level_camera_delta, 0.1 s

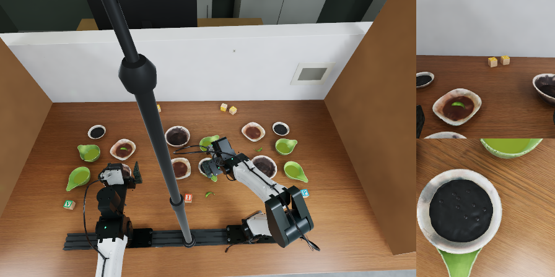R 57 876 457, -18 86 48, 89 -6 45, 100. L -319 804 406, -6 8 100, 100 -2 7, 101. Camera 995, 2 83 56, 100 -2 0

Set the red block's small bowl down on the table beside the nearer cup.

R474501513489494499500
